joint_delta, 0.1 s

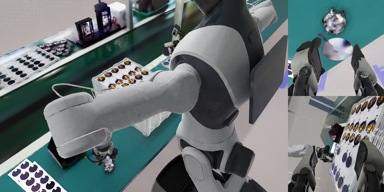R joints -24 -1 -8 -111 38 -44 5, 374 -221 277, 57 82 0, 36 -25 -90, 59. L joints 106 17 -64 -126 21 -2 -37, 187 389 89, 0 -2 -100, -72 -69 2, 42. Camera -237 624 937, 47 -52 -71, -74 -67 0

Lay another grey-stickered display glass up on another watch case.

R502507502502517501515501 L510490496503516512493488
